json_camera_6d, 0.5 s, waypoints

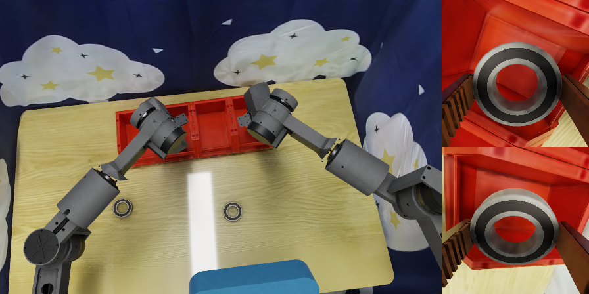R 91 -77 1029, -12 6 99, -31 -95 2, 54. L -132 -44 1032, 8 7 99, 52 85 -10, 54. Camera 1051, 0 -34 -94
{"right": {"position": [0.091, -0.077, 1.029], "rotation": [-0.943, 0.305, -0.132, -0.309, -0.951, 0.017], "gripper": 0.054}, "left": {"position": [-0.132, -0.044, 1.032], "rotation": [0.850, -0.525, -0.035, 0.519, 0.848, -0.104], "gripper": 0.054}}

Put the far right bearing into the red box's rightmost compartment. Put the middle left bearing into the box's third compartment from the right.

{"right": {"position": [0.090, -0.072, 1.059], "rotation": [-0.943, 0.307, -0.130, -0.312, -0.950, 0.021], "gripper": 0.040}, "left": {"position": [-0.132, -0.042, 1.059], "rotation": [0.851, -0.523, -0.036, 0.518, 0.849, -0.102], "gripper": 0.040}}
